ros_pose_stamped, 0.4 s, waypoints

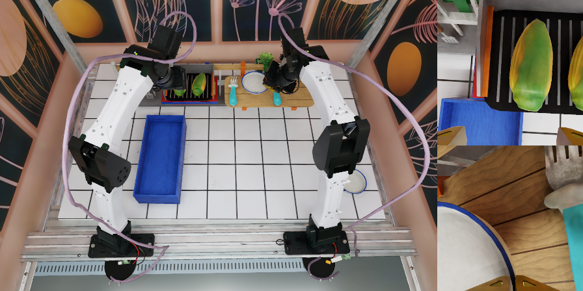R 473 -176 202, 38 30 -88, -32 -85 -42, 3. L 433 144 274, 54 0 -84, 3 -100 2, 48. Camera -164 1 945, 48 0 -88, -1 -100 0
right_pose: {position: {x: 0.4729, y: -0.1760, z: 0.2018}, orientation: {x: -0.947, y: 0.201, z: -0.160, w: 0.190}}
right_gripper: {position: 0.0027}
left_pose: {position: {x: 0.4327, y: 0.1442, z: 0.2736}, orientation: {x: 0.960, y: 0.018, z: 0.280, w: 0.005}}
left_gripper: {position: 0.0481}

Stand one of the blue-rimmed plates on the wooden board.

right_pose: {position: {x: 0.4727, y: -0.1765, z: 0.1845}, orientation: {x: -0.950, y: 0.200, z: -0.160, w: 0.178}}
right_gripper: {position: 0.0000}
left_pose: {position: {x: 0.4327, y: 0.1442, z: 0.2737}, orientation: {x: 0.960, y: 0.018, z: 0.281, w: 0.005}}
left_gripper: {position: 0.0490}
